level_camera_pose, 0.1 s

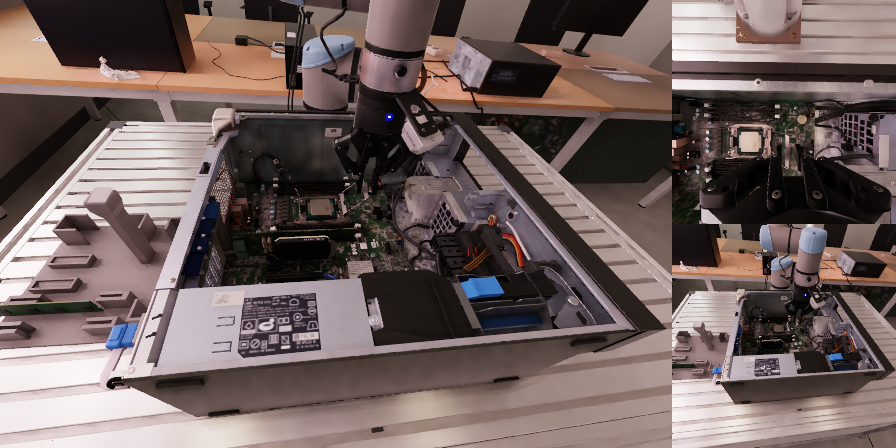R 78 303 384, 0 100 0, 99 0 12, 25. Camera 389, 5 73 68, 100 -7 0
R520576346500600500599500512025

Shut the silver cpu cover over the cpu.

R520577346500600500599500512025
